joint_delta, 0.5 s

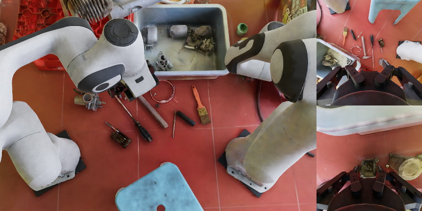R joints 7 4 -55 -166 14 168 -142, 340 -384 38, 0 0 -100, 99 -14 0, 57. L joints 1 -40 0 -153 -1 113 45, 176 65 305, 0 -1 -100, -54 84 -1, 85. Camera -138 11 1185, 28 -3 -96, -1 -100 2

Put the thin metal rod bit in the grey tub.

R499498497501492498504513
